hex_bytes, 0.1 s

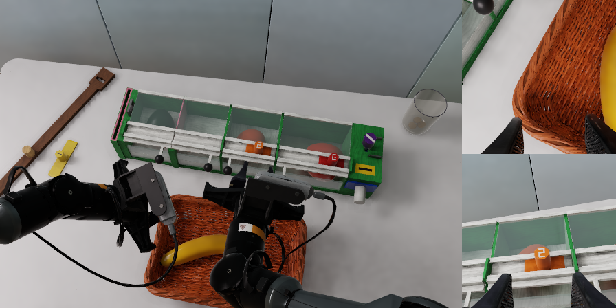R 45 748 304, 12 43 89, 97 14 -20, 36. L -128 810 262, 49 84 22, 36 3 -93, 35. Camera 939, 0 91 41, 100 0 0

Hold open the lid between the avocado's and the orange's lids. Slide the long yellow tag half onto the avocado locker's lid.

7A576B83884C7F87DAA257DC7B17E684480C77DA40
